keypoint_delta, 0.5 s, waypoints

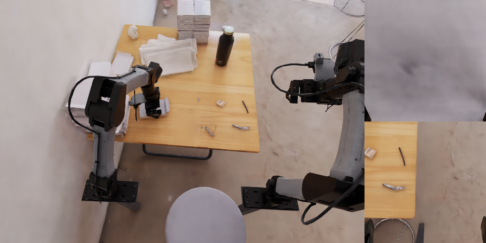R 394 547 396, 2 88 47, 100 1 -4, 98. L -124 851 539, 10 99 -1, -13 2 99, 98. Camera 867, 0 88 48, 100 0 0

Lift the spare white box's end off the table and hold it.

R515553501472483482440495540 L500500500501501490499501509
